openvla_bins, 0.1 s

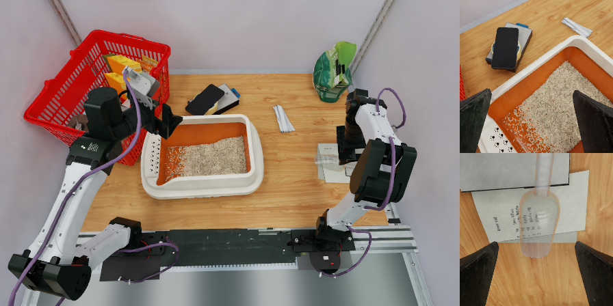R 393 -4 973, 30 50 81, -12 86 -49, 88. L -171 -117 758, 58 -53 61, 80 53 -30, 88. Camera 934, 2 -49 -87

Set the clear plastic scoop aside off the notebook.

128 128 128 127 128 128 255 128 128 128 128 128 128 254
